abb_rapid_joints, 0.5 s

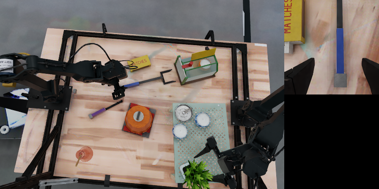R joints 58 67 41 -5 26 15, -255 -205 220, -41 78 -47, -89 -46 -1, 79. L joints 14 82 41 -15 -3 -5, 92 134 79, 18 -49 -85, -94 -35 0, 60. Camera -200 25 1005, 25 2 -97, 9 -100 1
T_ROB_R: MoveAbsJ [57.5,66.7,40.5,-5.1,26.4,14.6], vmax, fine, tool0;
T_ROB_R: g_MoveTo 79.4;
T_ROB_L: MoveAbsJ [14.3,82.3,40.6,-14.9,-2.8,-4.6], vmax, fine, tool0;
T_ROB_L: g_MoveTo 60.0;

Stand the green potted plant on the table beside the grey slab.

T_ROB_R: MoveAbsJ [56.0,69.9,40.8,-1.7,25.0,13.9], vmax, fine, tool0;
T_ROB_L: MoveAbsJ [15.0,78.3,39.9,-18.1,-2.1,-3.7], vmax, fine, tool0;
T_ROB_L: g_MoveTo 60.3;
